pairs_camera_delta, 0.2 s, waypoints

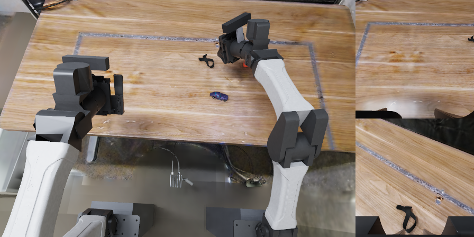R 170 -246 836, -45 -46 77, 84 -51 19, 28. L -199 -50 628, 3 -43 90, 100 5 0, 74. Camera 797, 2 -36 -93

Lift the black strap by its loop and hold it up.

R: position x=-14 y=+12 z=+36 rotation rx=-4.0 ry=-0.3 rz=-1.7 grip=-1 | L: position x=+0 y=+0 z=+0
